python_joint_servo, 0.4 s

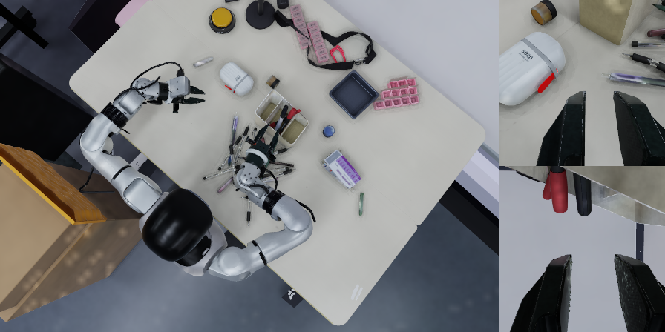R joints -87 -38 98 -21 -86 24 73, 351 7 155, 93 19 -32, -18 98 5, 25. L joints -8 82 -3 1 -57 15 -50, 300 226 133, 55 -66 -51, -77 -64 1, 17. Camera 138 -98 1328, 8 8 -99, 63 -77 -1
right.servo_j([-1.514, -0.664, 1.714, -0.370, -1.505, 0.424, 1.276])
right.gripper.move(0.025)
left.servo_j([-0.136, 1.428, -0.049, 0.025, -0.993, 0.263, -0.878])
left.gripper.move(0.017)

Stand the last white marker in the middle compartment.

right.servo_j([-1.519, -0.641, 1.558, -0.547, -1.193, 0.474, 1.507])
right.gripper.move(0.027)
